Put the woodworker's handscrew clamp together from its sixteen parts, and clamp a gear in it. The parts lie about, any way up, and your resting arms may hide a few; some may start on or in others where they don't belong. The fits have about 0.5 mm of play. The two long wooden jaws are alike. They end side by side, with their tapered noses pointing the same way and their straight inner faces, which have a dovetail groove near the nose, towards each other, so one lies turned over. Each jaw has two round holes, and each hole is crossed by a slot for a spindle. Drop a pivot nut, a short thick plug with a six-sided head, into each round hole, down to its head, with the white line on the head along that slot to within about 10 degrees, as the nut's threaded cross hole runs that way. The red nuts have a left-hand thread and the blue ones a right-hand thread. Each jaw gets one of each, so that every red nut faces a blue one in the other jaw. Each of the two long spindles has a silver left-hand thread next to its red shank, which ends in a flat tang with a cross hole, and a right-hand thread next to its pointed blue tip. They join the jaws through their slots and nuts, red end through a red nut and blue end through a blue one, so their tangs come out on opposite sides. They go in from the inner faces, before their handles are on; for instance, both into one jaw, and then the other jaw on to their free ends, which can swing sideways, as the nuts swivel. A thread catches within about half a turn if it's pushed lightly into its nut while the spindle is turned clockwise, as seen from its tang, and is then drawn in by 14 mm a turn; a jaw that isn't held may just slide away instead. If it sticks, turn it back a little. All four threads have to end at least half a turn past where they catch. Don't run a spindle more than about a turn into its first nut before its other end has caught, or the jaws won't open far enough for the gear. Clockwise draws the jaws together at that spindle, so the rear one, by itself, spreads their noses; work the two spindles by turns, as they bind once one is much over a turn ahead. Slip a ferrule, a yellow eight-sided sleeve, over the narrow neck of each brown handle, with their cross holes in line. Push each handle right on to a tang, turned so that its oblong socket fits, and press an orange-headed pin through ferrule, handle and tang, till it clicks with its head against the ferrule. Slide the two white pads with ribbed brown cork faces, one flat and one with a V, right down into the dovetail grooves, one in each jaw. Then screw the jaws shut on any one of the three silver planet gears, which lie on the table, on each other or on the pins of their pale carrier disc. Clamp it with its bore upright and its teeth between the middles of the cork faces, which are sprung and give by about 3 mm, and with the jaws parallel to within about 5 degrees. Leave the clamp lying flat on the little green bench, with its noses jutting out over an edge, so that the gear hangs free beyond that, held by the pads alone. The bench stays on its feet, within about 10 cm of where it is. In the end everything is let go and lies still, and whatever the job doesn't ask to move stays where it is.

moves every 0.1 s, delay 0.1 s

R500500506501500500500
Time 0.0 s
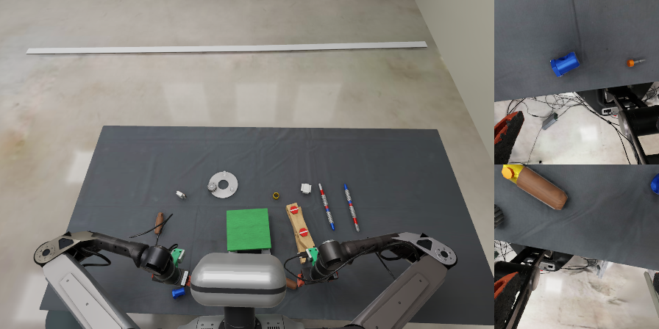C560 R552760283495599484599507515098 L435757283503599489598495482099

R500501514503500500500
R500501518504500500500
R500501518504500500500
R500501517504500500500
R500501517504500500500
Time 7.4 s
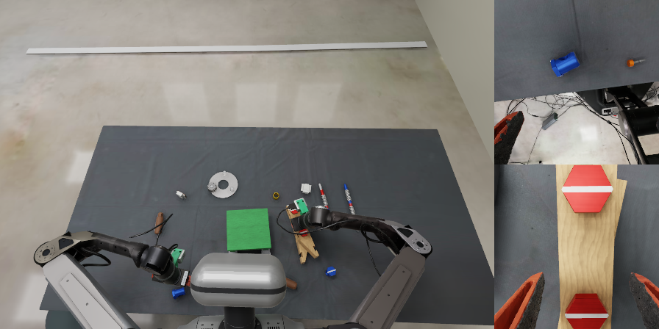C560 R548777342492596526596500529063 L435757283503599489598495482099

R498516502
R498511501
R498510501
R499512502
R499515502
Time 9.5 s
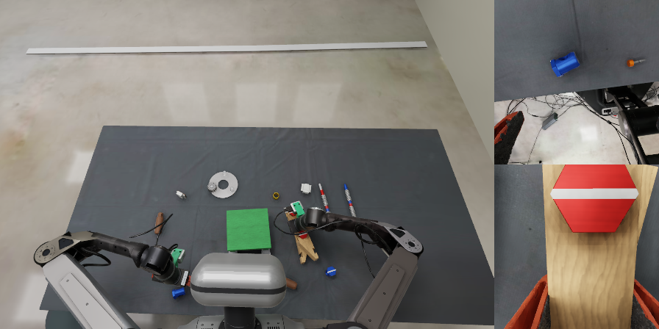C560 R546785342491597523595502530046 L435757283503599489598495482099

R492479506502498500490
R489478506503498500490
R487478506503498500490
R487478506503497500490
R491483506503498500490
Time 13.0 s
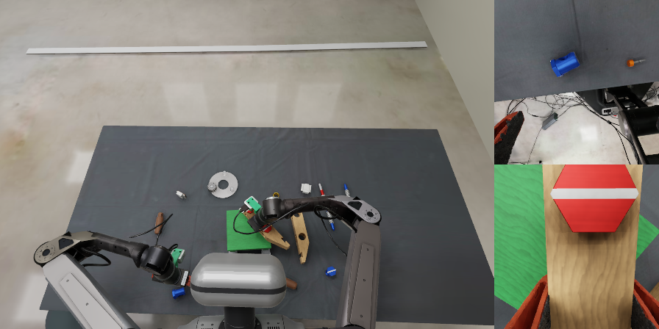C560 R505766340484597518577501564046 L435757283503599489598495482099

R482498502502497500490
R483498502502497500490
R483498503502498501490
R484499504502498501490
R484498503502498500490
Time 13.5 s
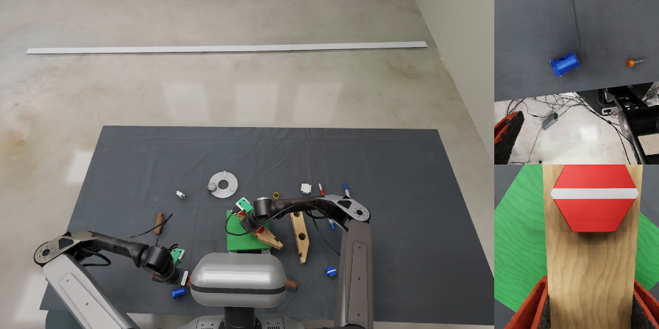C560 R498767339483597517574502567046 L435757283503599489598495482099

R484498503502497500490
R484498502502497500490
R486499503502498501490
R488498503503499501490
R489498503503499501490
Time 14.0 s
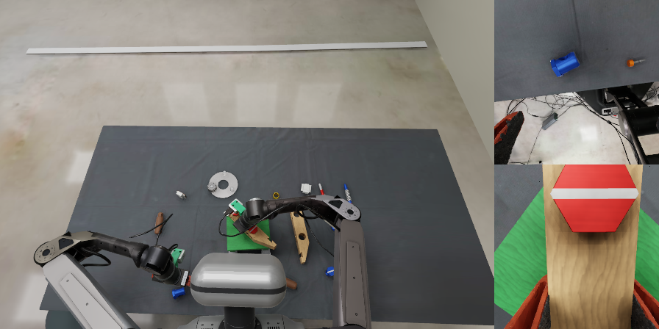C560 R492769339482597516572502569046 L435757283503599489598495482099

R489497503
R490497504502499500490
R491497504
R492497504502498500490
R495496504
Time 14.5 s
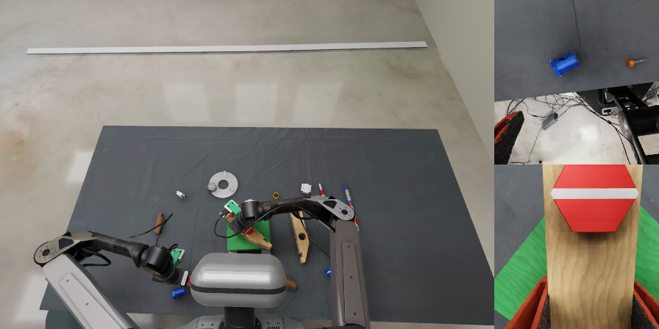C560 R488770339482597516571502570046 L435757283503599489598495482099

R497497504
R497498504
R497499504
R497498504
R497498505
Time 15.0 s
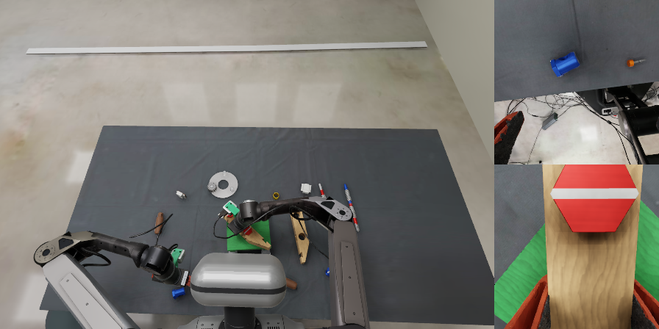C560 R487772338482597516571502571046 L435757283503599489598495482099

R497498505
R497497505
R498497504
R498497505
R498498504
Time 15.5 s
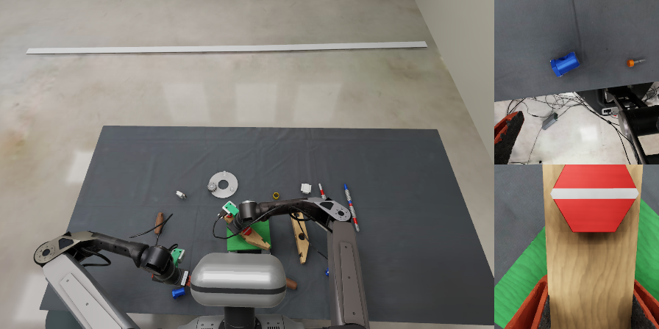C560 R486773339482597516571502570046 L435757283503599489598495482099

R498498503
R498498503
R498499503
R498500503
R499501502
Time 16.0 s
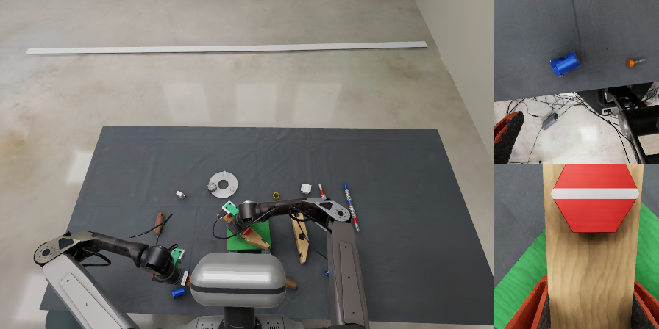C560 R486773339482597517571501571046 L435757283503599489598495482099

R499501502
R499501502
R499501502
R499500503
R499500503
R499500503
R499500503
R499500502
R500500502
R500500502
R500500502
R500500502
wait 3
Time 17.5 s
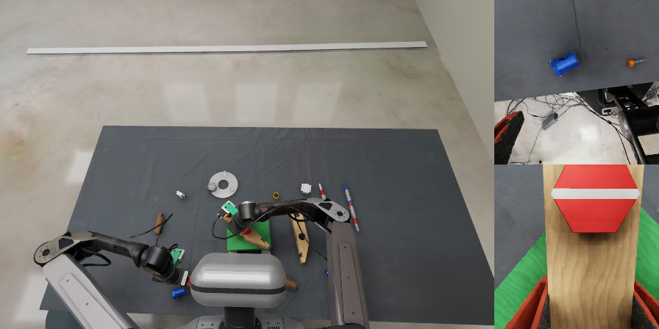C560 R485774340482597518570500571046 L435757283503599489598495482099

hold
R501500500500500500514 L497504498503505498500
R501500500500500500514 L493509496506509496500
R501500500499500500512 L492509494505508496500
R502500496 L491509494505508496500
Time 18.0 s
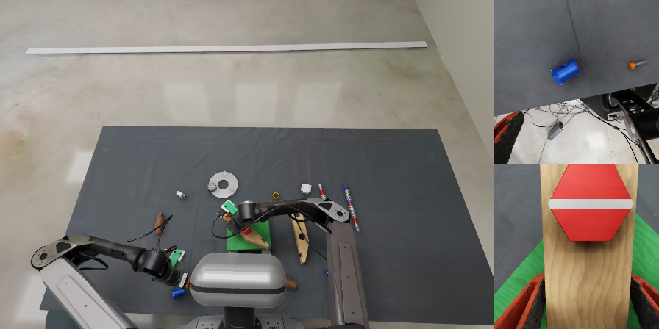C560 R485774341481596519570500571058 L434759284506600494596493473099

R501500497 L491510495506510495500
R501500498 L492509494504507496500
R502494497 L492507495504505496500
R503488497 L494507496505507496500
R504484499 L491508494505506496500
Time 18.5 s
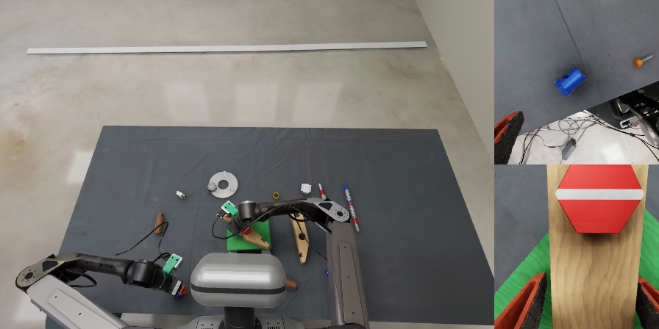C560 R485773339481597517570501571059 L431763283513599502590489457099

R504486501 L494506495503505497500
R502487504501498500500 L491507496503505497464
R500487505501495500500 L492509497506509495464
R499487506501495501500 L488509496505506497478
R497488508502492502500 L487509496505506497495
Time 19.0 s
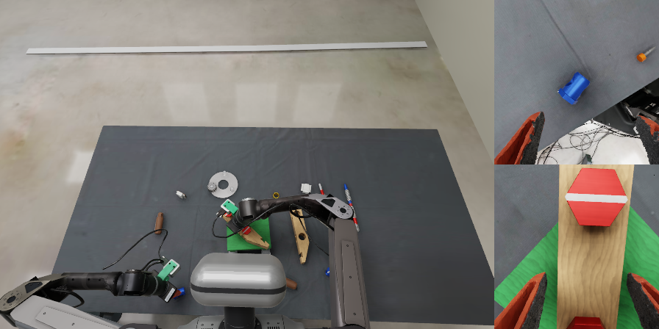C560 R485767339480597517567501575059 L428767281522597509581487443066

R496489510502489502500 L489510496506509495500
R497491510501491501500 L488510495504506497500
R495491510501492501500 L487510497505505498500
R492490510501490502500 L489510497506508496500
R492491508501490502500 L488510496505506497500
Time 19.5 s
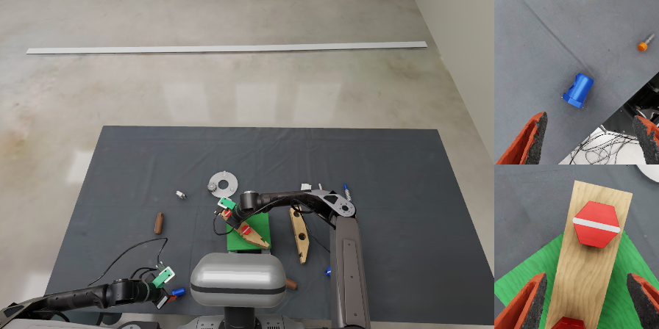C560 R483763343475596514552501586059 L426771279533594514568487428063

R492491509501490502495 L486510497505506497500
R491491508501489502495 L488510496505508496500
R491491508501491502500 L486510497505506497500
R492491507501492502500 L488509497505506498500
R492492507501492501500 L490509497504506498500
